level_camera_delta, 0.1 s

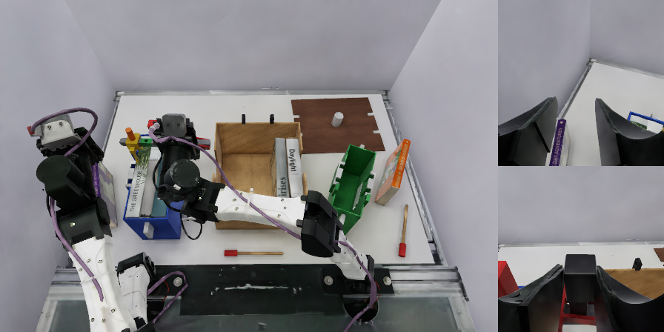R -154 574 456, 2 -13 99, 100 2 -2, 26. L -404 574 425, -38 -4 92, 93 1 38, 41. Camera 944, 0 86 51, 100 0 0

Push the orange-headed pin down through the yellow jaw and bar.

R475519488501498494474 L493491495504496501501
